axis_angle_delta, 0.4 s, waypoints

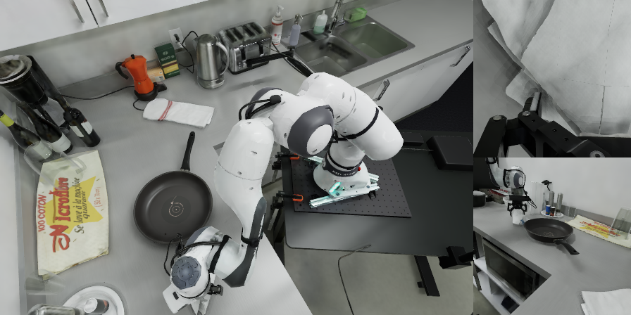R 481 432 254, 0 0 -100, -100 9 0, 85. Camera 359 527 1218, 3 -56 -83, -100 -5 0

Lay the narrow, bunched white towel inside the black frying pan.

position: -0.3 -0.1 -0.8; rotation: 0.01 0.92 0.39 0.2; gripper: 8.4
